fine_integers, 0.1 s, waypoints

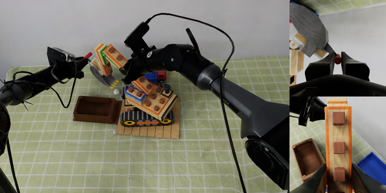R 440 84 215, 42 64 -64, 84 -55 1, 31. L 534 258 144, 76 -55 -34, 55 83 -12, 12. Camera 13 -3 711, 54 5 -84, 1 -100 -5
43993,8368,21521,-22254,-12059,-10487,3133,53434,25807,14443,4824,18905,-5081,1165

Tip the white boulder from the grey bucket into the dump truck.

44292,8878,18935,-22419,-12044,-10201,2710,53387,25893,13370,4781,18884,-5101,660
